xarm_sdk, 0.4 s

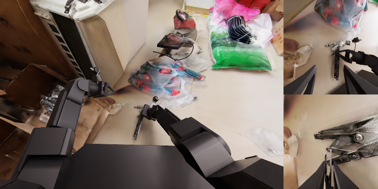R 524 6 39, 28 51 -81, -21 -79 -57, 14. L 558 185 232, 31 -57 -76, -18 -82 55, 50. Base. Camera 220 23 794, 51 -1 -86, 2 -100 2
right.set_servo_cartesian([524.4, 6.2, 39.2, -145.0, -6.5, -19.6])
right.set_gripper_position(121)
left.set_servo_cartesian([558.0, 184.6, 231.8, 144.2, -20.7, 2.0])
left.set_gripper_position(423)
base.move(0.0, 0.0, 0.0)

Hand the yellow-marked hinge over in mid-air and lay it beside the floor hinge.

right.set_servo_cartesian([525.0, 7.1, 31.7, -144.8, -6.6, -19.6])
right.set_gripper_position(0)
left.set_servo_cartesian([559.1, 192.3, 232.9, 145.0, -21.2, 1.8])
left.set_gripper_position(425)
base.move(-0.1, -0.1, 0.0)
